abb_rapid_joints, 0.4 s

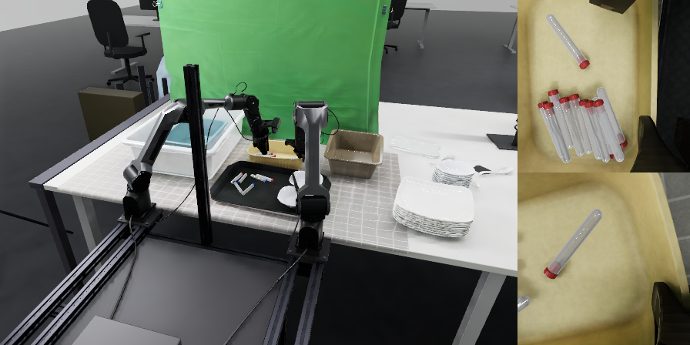R joints 15 115 -81 -8 40 32, 446 -191 57, 33 -1 -94, -18 -98 -6, 8. L joints -39 128 -114 -8 64 54, 395 -44 99, 14 -27 -95, -99 -4 -14, 21. Camera -906 -398 774, 83 24 -50, 28 -96 0
T_ROB_R: MoveAbsJ [15.2,115.4,-80.6,-8.0,40.2,32.4], vmax, fine, tool0;
T_ROB_R: g_MoveTo 7.6;
T_ROB_L: MoveAbsJ [-39.2,127.7,-114.2,-7.9,63.6,53.6], vmax, fine, tool0;
T_ROB_L: g_MoveTo 20.5;

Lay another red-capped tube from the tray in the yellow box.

T_ROB_R: g_MoveTo 1.9;
T_ROB_L: MoveAbsJ [-45.0,128.8,-114.0,-9.6,67.3,61.0], vmax, fine, tool0;
T_ROB_L: g_MoveTo 21.0;
